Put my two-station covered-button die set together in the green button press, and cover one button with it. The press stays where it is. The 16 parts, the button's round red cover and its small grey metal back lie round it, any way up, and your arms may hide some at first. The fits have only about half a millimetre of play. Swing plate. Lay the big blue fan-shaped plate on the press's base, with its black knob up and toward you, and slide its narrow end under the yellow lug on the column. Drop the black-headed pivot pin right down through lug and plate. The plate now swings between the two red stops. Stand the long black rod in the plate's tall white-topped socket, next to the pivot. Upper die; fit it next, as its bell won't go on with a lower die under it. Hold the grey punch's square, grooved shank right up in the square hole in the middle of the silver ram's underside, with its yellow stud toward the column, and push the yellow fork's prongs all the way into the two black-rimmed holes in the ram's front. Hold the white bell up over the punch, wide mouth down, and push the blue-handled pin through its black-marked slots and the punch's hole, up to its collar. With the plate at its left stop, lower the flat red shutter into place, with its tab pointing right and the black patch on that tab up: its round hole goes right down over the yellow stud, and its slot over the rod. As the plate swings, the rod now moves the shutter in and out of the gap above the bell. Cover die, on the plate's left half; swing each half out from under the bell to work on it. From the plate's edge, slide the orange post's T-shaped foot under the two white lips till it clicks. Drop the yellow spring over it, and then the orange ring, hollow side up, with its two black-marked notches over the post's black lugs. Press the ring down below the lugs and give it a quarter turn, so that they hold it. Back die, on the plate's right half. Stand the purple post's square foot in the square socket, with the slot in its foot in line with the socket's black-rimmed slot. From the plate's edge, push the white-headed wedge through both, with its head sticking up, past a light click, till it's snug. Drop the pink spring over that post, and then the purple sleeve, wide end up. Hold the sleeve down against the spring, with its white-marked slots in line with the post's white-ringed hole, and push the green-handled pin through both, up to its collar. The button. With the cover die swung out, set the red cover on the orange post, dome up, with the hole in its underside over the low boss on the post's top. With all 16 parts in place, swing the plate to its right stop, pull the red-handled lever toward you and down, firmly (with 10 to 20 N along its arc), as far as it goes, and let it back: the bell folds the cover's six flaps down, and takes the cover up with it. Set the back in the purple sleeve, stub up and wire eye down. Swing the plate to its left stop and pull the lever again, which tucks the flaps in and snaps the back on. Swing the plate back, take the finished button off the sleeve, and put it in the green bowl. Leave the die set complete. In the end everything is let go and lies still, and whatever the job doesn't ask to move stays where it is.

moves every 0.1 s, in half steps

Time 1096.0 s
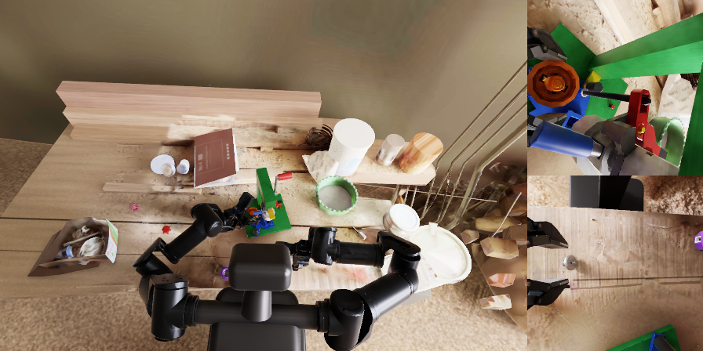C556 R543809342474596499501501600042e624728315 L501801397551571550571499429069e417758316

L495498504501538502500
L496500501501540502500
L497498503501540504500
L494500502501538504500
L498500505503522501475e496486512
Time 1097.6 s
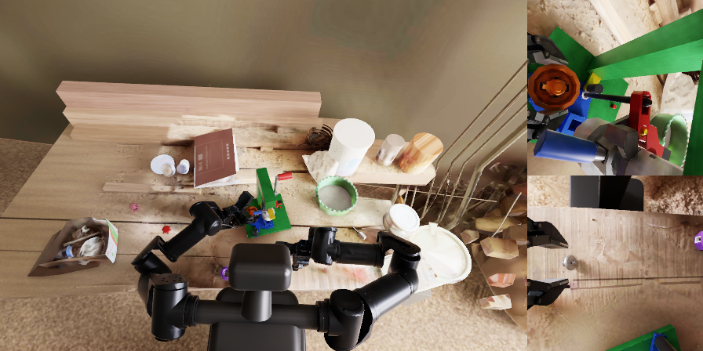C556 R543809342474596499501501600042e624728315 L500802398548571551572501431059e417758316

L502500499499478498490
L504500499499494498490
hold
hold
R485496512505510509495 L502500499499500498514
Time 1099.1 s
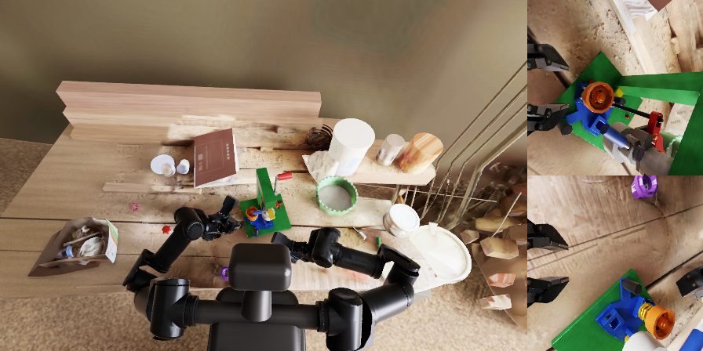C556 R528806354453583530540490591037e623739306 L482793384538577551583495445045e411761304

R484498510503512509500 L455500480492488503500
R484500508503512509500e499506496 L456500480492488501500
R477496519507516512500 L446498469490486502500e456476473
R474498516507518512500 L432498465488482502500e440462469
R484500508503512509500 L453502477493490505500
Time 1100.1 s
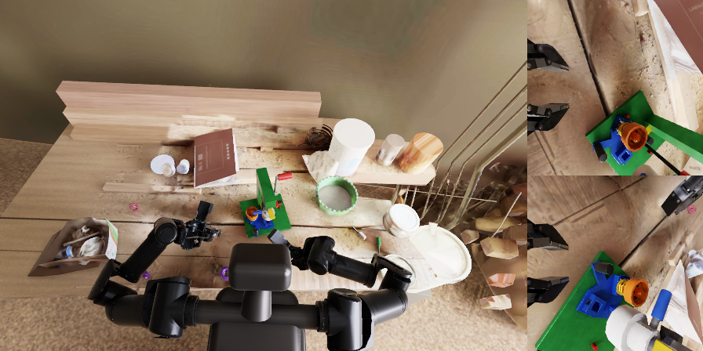C556 R518804361449569551564491576037e620747302 L458792370525586544594490467045e393749292

R479498518507516512500 L447500466488486502500
R473496518507518514500 L431500461486482503500
R484500510503512509500 L457500475492490503500
R482500509503512509500 L457500475491490503500
R479496518507518512500 L447498466488486502500
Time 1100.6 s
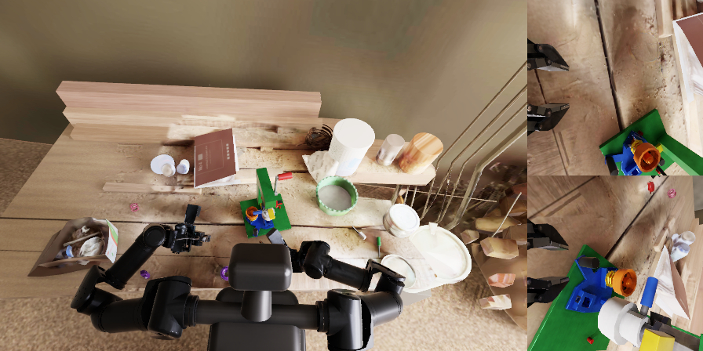C556 R513802366450560562575494566037e616752299 L446792362519590538597488479045e387742284

R473496518507520514500 L431498463487482505500
R484502510503512509500 L456502473492488503500
R481506513503510509500e483512506 L457502475492490503500
R477506525506514511500e476516511 L447500466488486502500
R468506529506514511500 L433498461486482503500
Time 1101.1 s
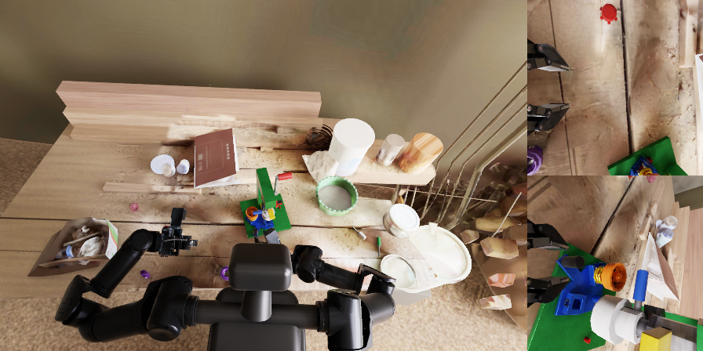C556 R508803371453552571583499556037e610758299 L433791354513594531599489492045e384736276

R479504518505508507500 L456500473490488502500
R483512519 L457500475490488502500
R482524528 L445498467488486502500
R477524536 L431500463488482502500
R486512526 L457502475492488503500
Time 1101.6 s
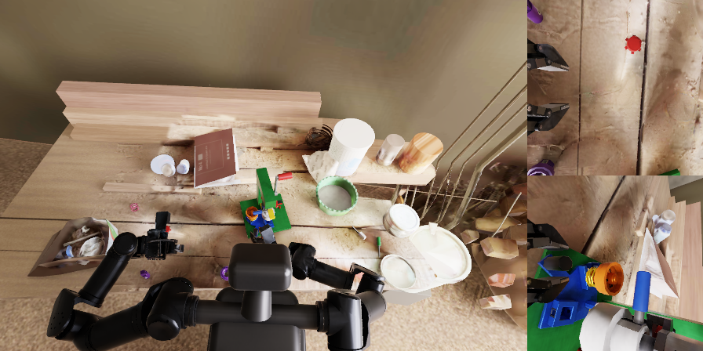C556 R503807377454550573584500554037e605761301 L420791347508597524599491505045e383733268

R511502513500498500500e511486513 L459500475492488503500
R532500507500494500500e532474507 L447498466488486502500
R546502509501492497500 L433498461485482501500e494472470
R530502506 L457500475492488501500e491474482
R537500508502494499500 L457500475491490503500
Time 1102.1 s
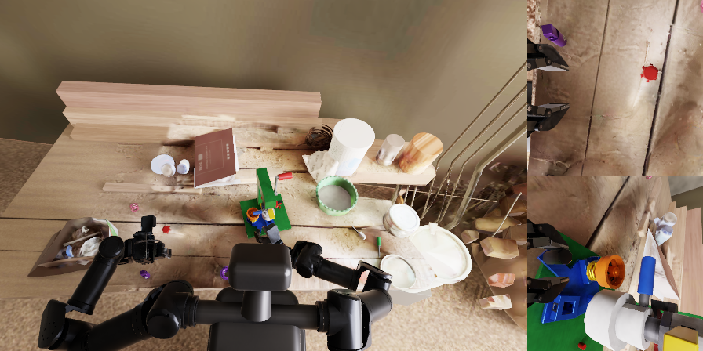C556 R508807378449550570581501558038e610757302 L409791340505599516598493516045e382729262

R545498507502490499500 L447498466488486502500
R558500509503490497500 L434498460486482503500
R540498511 L459500475492488501500
R540496515501496497500 L459500475492488503500e491468488
R542494517502492499500 L448500468488486502500e491460486
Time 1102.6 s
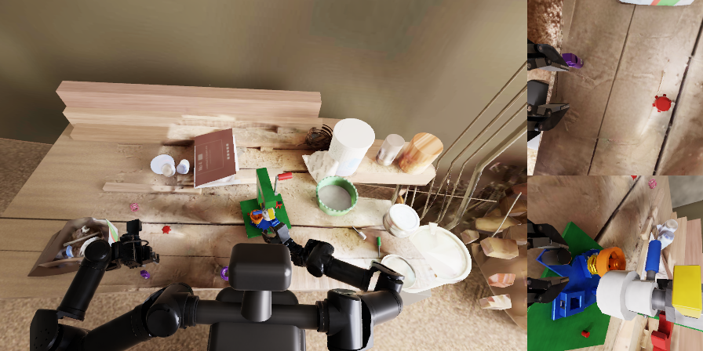C556 R517807378443550565576501565037e617751300 L397791332502600507596496528045e382725259

R557496522502490499500 L432504459484484504500
R563500528501488497500 L448532468488488502500
R564500534503488497500 L465552481494490502500
R552496532503492497500 L484548486496494499500e501500502
R543496531504494499500 L496522495e497490503
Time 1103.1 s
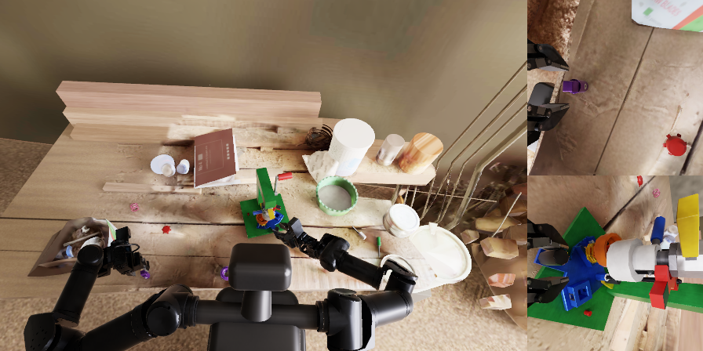C556 R528807382436550558568501573037e623744299 L387799326500600500593500537045e382723257

R537496531502492499500 L497504497
R537498531501494497500e509480514
R526496525
R519498518502498499500
R516498515502496499500
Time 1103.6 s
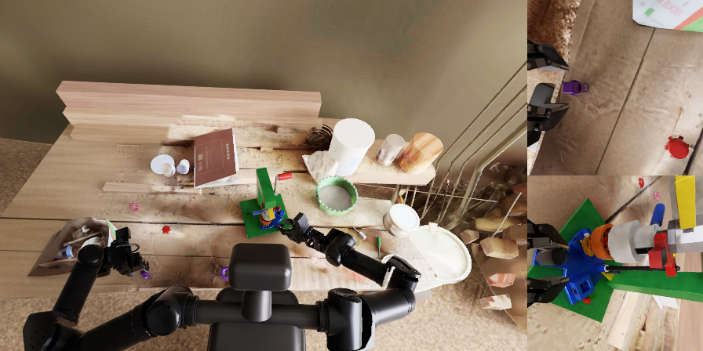C556 R534807387433550555564501577037e624741301 L387799326500600500593500537045e381722258

R519498517
R516498515501498497500
R511498513
R514496514
R513496512 Le496488501
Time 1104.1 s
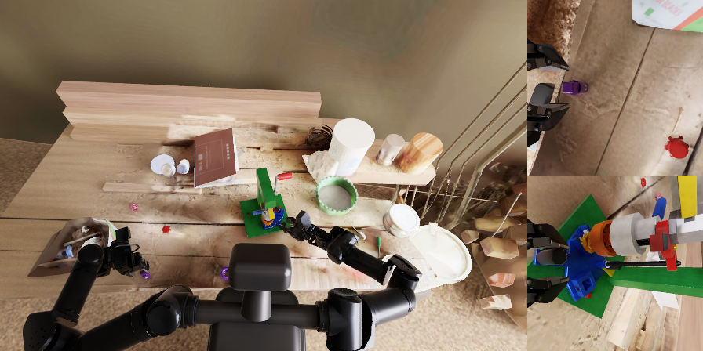C556 R536807389433550554563500578037e624741302 L387799326500600500593500537045e381722258

R514496516 Le496486501
R511496513504502499500
R508496510
R508496510
R508496510
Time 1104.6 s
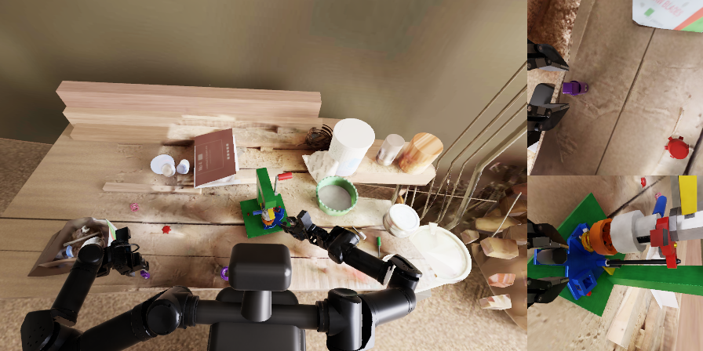C556 R537807389433550554563500578038e625740301 L387799326500600500593500537045e381721258

R508496510
R508496510
R508496510
R508496510
R508496510
R515488495 L502516499
R520482484 L502528499
R518484481500500500500 L504528499
R515490484 L500520500
R512490485 L500516500
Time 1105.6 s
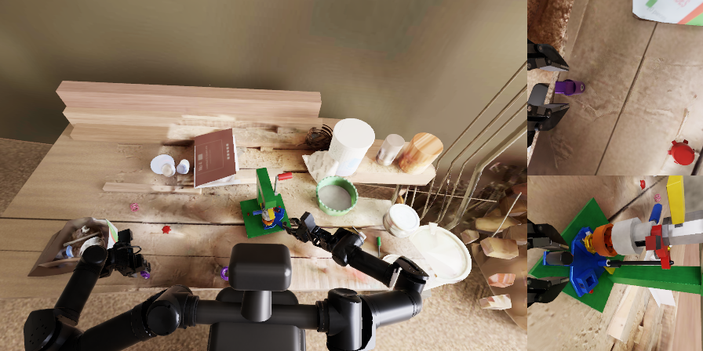C556 R540804386433550555563499578037e628737299 L387804326500600500593500537045e381722259

R510490488 L500514500
R509490490 L502512499
R509492490 L502510499
R509492490 L500510500
R509494490 L500510500
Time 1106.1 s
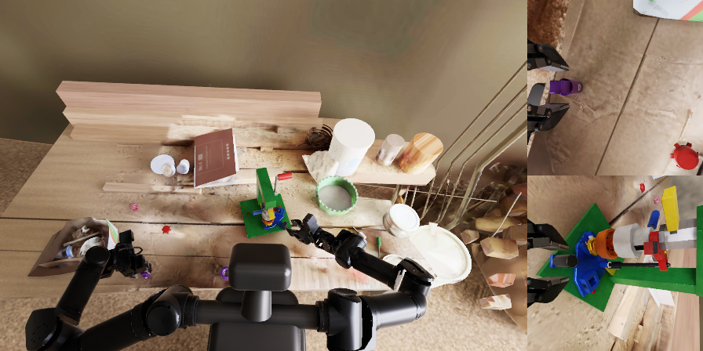C556 R542803383433550555563499578037e630735297 L387807326500600500593500537045e381723259

R508494493 L500510500
R505496496 L499506498500500500462
L499502498500500500462
L502502499500500500474
L502500499500500500490
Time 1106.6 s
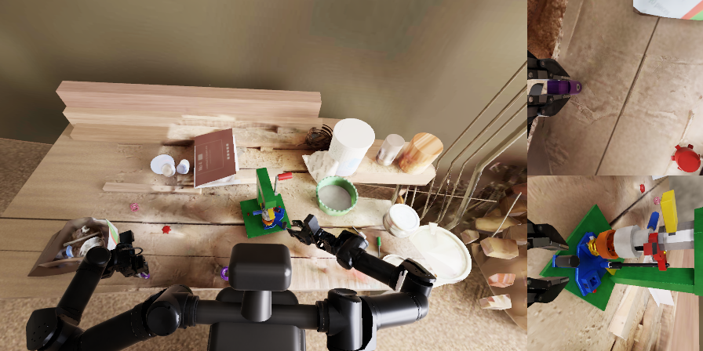C556 R543802383433550555563499578037e630734296 L387807326500600500593500536018e381723259

L502500499500500500490
L499500498500500500490
L499502498
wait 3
L504470501499500498490
L509440501501500496490
L504454505
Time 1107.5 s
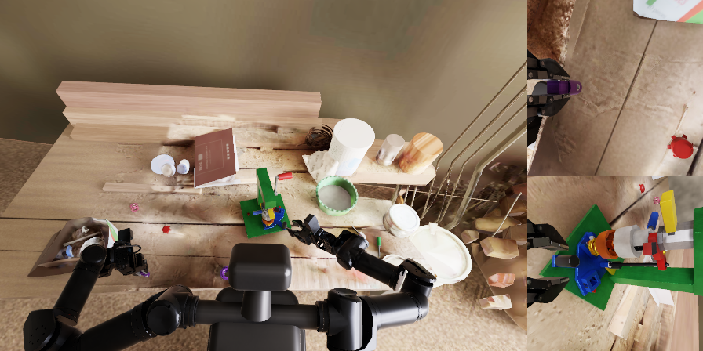C556 R543802383433550555563499578037e630734296 L388801327502600500593498536018e381722259

L524470508502498487490
L553470513501498474490
L543474512501500478490
L545478513502498476490
L559478517502498470490
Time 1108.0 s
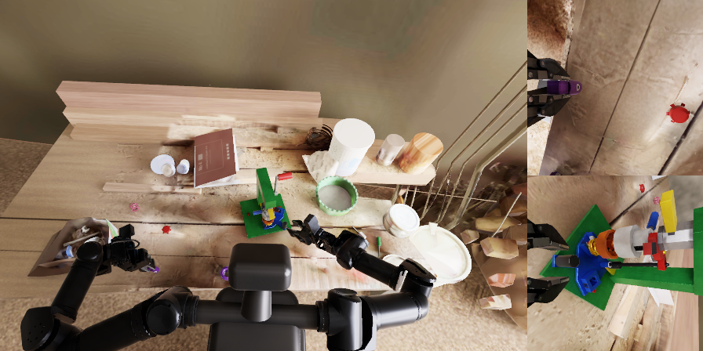C556 R543802383433550555563499578037e630734296 L400794330522597502590479538018e380720260

L547484513503500478490
L547482513503500478490
L563476515502498470490
L549482512500498477490
L547484513502498476490
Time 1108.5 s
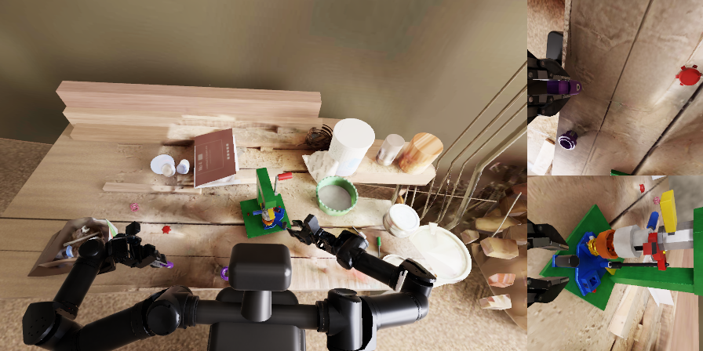C556 R543802383433550555563499578037e630734296 L413789333543590504582459539018e379720263

L561478516504498469490
L550482514502500476490e495490515
L550482514500500477490e493488517
L559478515501498472490
L546484511500498477490
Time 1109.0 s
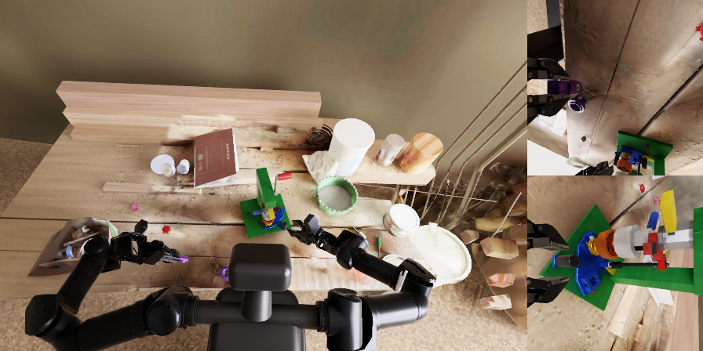C556 R543802383433550555563499578037e630734296 L427784337564577507569439539018e379719266

L549482512502498476490
L561476516504498471490
L552482513502500476490
R490480489496496512505 L552482513502500476490e496492523
R478462476494492524505 L559476517502498471490
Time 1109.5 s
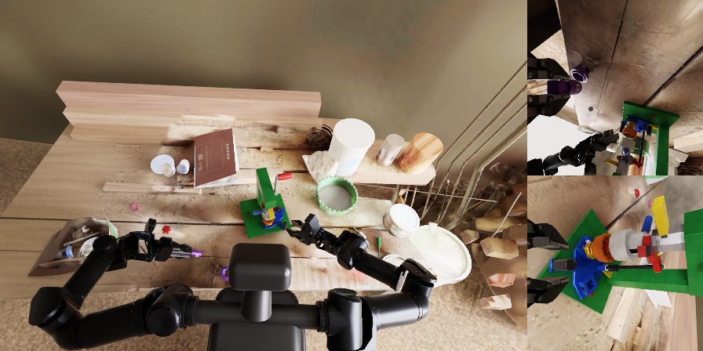C556 R541799381429546553561505579039e631733295 L441779341580559510552423538018e378719270

R484468480496494518500 L548484508501500478490
R483466476494492519500 L550484509500500477490
R476454468492490526500 L561476516502500470490
R483462476495494521500 L548482510501500478490
R482466475495494521500 L548484510501500478490
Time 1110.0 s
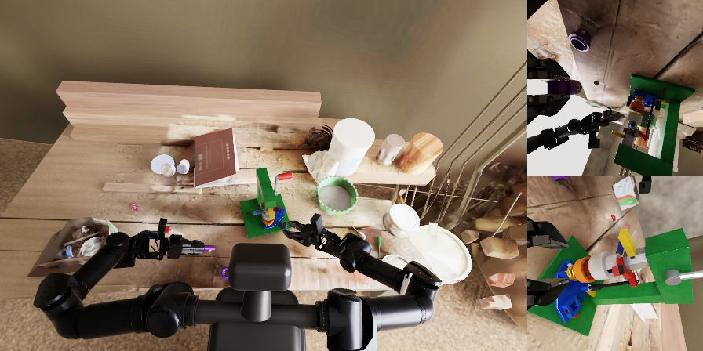C556 R536789375418534546554520582042e632731293 L454774345591540512533413537018e377716279

R476454470495492527500 L561476516502498470490
R480464475496492523500 L550484508501502478490
R482466473495492521500 L549486506501502478490
R476454470493492528500 L559480510502500471490
R480464475495494521500 L550492497498504482490
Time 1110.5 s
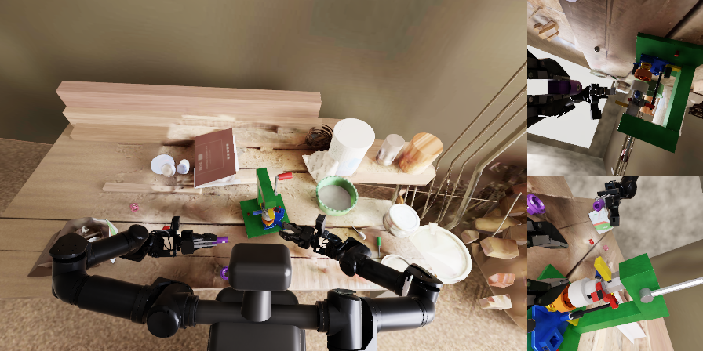C556 R531778369409516539542535584042e633731291 L467767349598516515510407534018e379701299

R480464475495492521500 L552494498496502478490
R476452468493490528500 L562480512500498470490
R480464475496494523500 L553486504500502477490
R478464474494494524500 L553488504500502477490
R474454469493490528500e498502507 L560482514500498470490
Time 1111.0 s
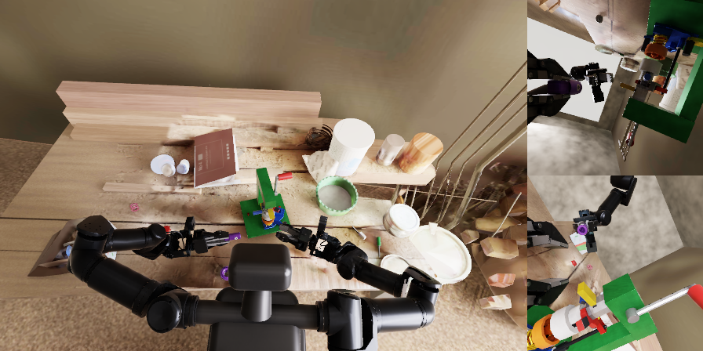C556 R526767362406497533527547584042e633732290 L480762352598493516488406533018e386702314

R477462472495492521500e498500507 L552486509500500477490
R477462477495492521500 L550488508500500477490
R474456475494492525500 L552482513501498474490
R473462473496492523500 L553484511500500477490
R471476485497494514500 L539488507500500483490
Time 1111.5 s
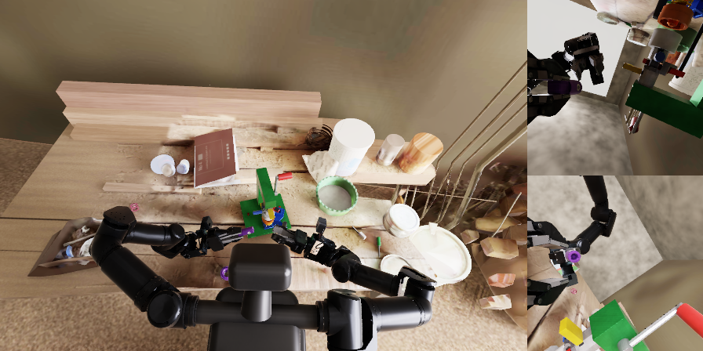C556 R520757357406480527513554583042e631734291 L492758355595472517468411532018e394708326

R469484496498496507500 L530492506500500487490
R470488500 L524494506500500489490
R477488502 L519494506501500491490
R481490500499498503500 L515494505500500494490
R484492502 L512496504500500494490
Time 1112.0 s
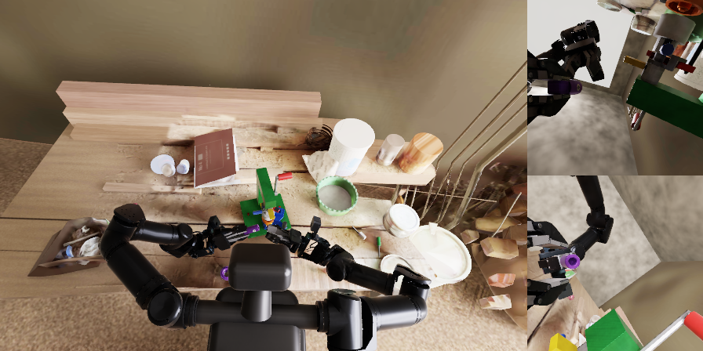C556 R515755357406478526510556582042e629737293 L497756356592464517461413531018e398711330

R485492501 L512496504500498494490
R485492501501500502500 L511496502
R485492501 L510496503500500494490
R487492500 L510496503
R491496499 L507500502
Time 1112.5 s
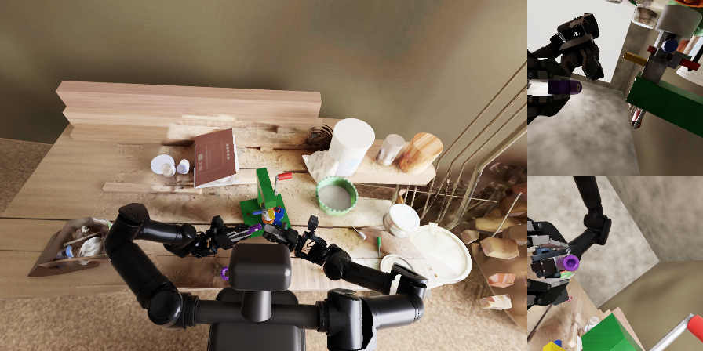C556 R512754357406477527510556582042e628739294 L499755357590461517457415531018e400712332

R496498499
hold
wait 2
R486496503
R475494507501498502500
R473492508
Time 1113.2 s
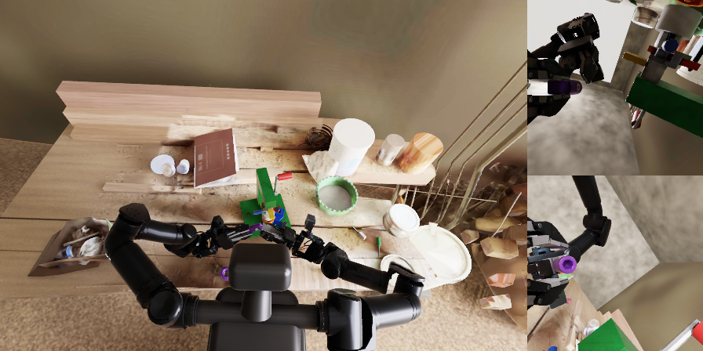C556 R509753358406476526508556582042e627741296 L499755357590460517457415531018e400712332

R485496505
R488498502
R486500503
R484498504
R487498505
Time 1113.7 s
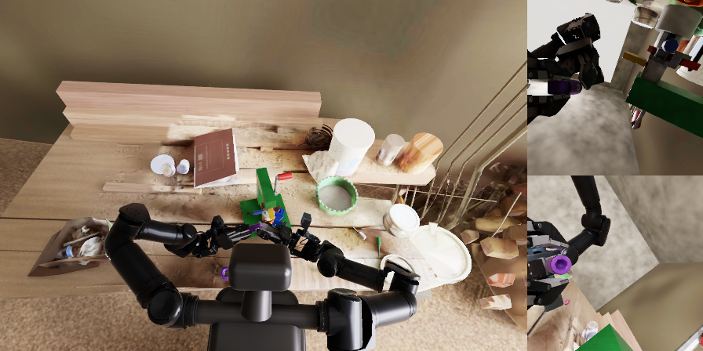C556 R505752359406476526508556582042e625743298 L499755357590460517457415531018e400712332

R487498505
R486498503
R492500501500500500471
R496502499500500500471
R500502500500500500479
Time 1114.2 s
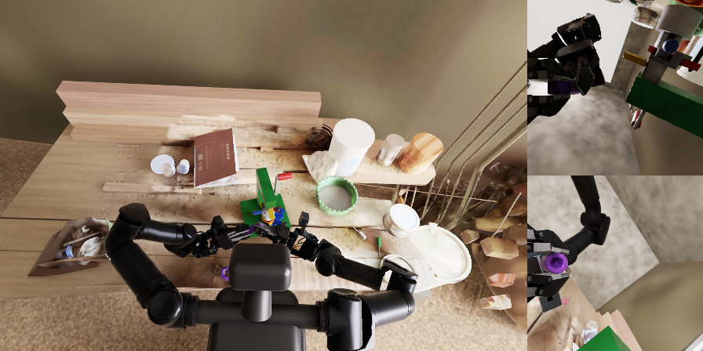C556 R504752360406476526509556582026e624744299 L499755357590460517457415531018e400712332

R499500498501500502487
R499500498501500502487
R497500497500500500487
hold
hold
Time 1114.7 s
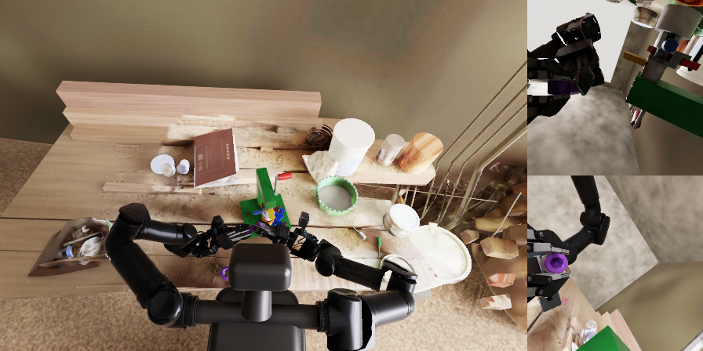C556 R504752360407476527509556582026e623744299 L499755357590460517457415531018e400712332

hold
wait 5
L500500500500500500514
L500500500500500500513
L500500500500500500510
hold
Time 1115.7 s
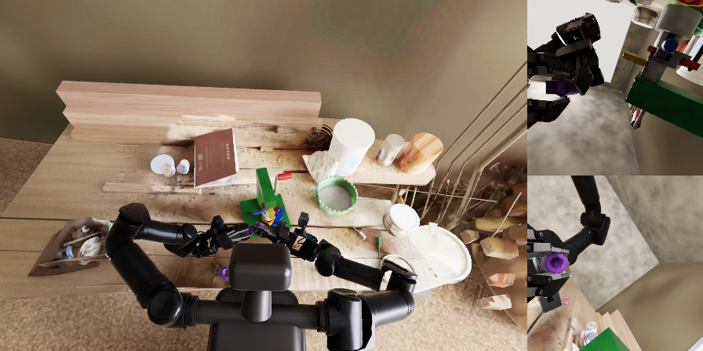C556 R503752359407476526509556582026e623744299 L499755357590460517457415531029e400713332

hold
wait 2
L472512493
L447524487
L455524493
R527510509503500486490 L465524491511502507540
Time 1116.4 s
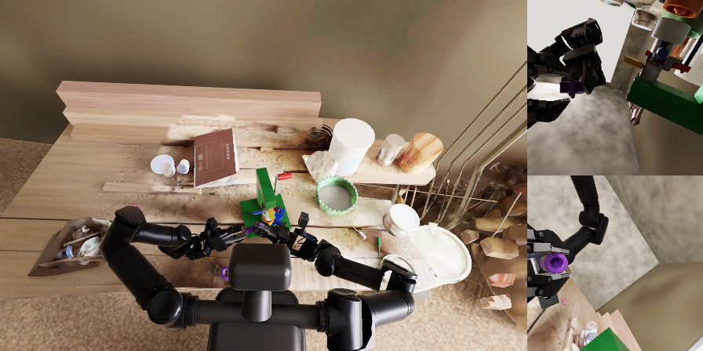C556 R504752359406477526509556582026e624743299 L492759355591461515458414530035e397713329

R552522520507500472490 L462528484523506511540
R570522530509500465490 L465532487528506513540
R570518530510500464490 L479526489530506513523
R549508525508502476490 L489514493520504508511
R549510525508502476490 L489514493520504510500
